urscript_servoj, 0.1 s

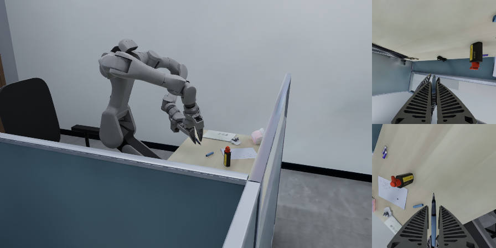R joints 48 -55 -135 -114 -160 -2 -47, 461 -96 173, 4 37 -93, -70 -65 -29, 26. L joints 15 69 121 -139 136 19 -40, 403 -41 183, 71 -66 -25, 65 75 -12, 10. Camera 972 -1663 869, -32 88 -34, 94 35 0
servoj([0.8378, -0.9640, -2.3531, -1.9929, -2.7895, -0.0273, -0.8209]) # right
rq_move(201) # right
servoj([0.2541, 1.2124, 2.1159, -2.4325, 2.3693, 0.3365, -0.7048]) # left
rq_move(234) # left

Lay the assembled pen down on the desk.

servoj([0.8649, -0.9862, -2.3533, -2.0015, -2.7873, -0.0296, -0.8468]) # right
rq_move(198) # right
servoj([0.2541, 1.2124, 2.1159, -2.4322, 2.3693, 0.3373, -0.7034]) # left
rq_move(255) # left
